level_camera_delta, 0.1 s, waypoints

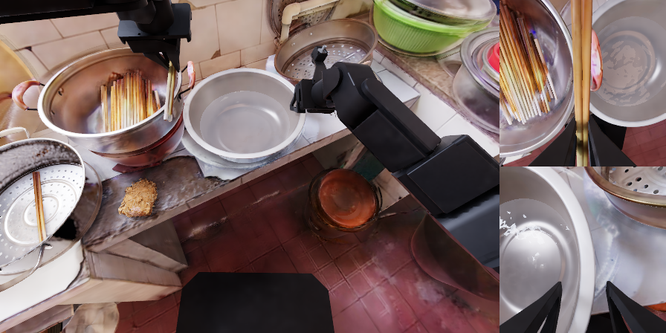R 136 422 427, -30 84 45, 95 23 20, 47. L -141 262 370, -2 98 19, 100 0 7, 10. Base. Camera 520, 0 86 50, 100 0 0

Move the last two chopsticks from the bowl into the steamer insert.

R505490495501501499502 L470500490500497500496 B500500500
